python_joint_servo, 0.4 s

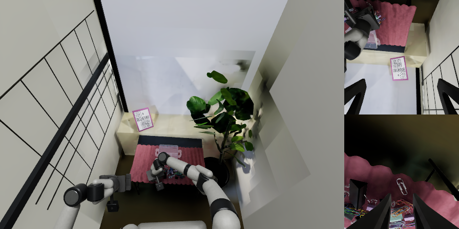R joints -47 -2 -65 -61 -63 -54 -64, 403 101 33, 0 -1 -100, -35 94 0, 26. L joints 52 81 115 -136 25 -67 -91, 275 251 361, 56 -3 -83, 0 100 -4, 89. Camera -47 22 1173, 67 -3 -74, -3 -100 1
right.servo_j([-0.819, -0.035, -1.133, -1.067, -1.102, -0.941, -1.123])
right.gripper.move(0.026)
left.servo_j([0.903, 1.410, 2.000, -2.381, 0.429, -1.174, -1.586])
left.gripper.move(0.089)

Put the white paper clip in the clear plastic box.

right.servo_j([-0.801, -0.045, -1.129, -1.048, -1.148, -0.939, -1.087])
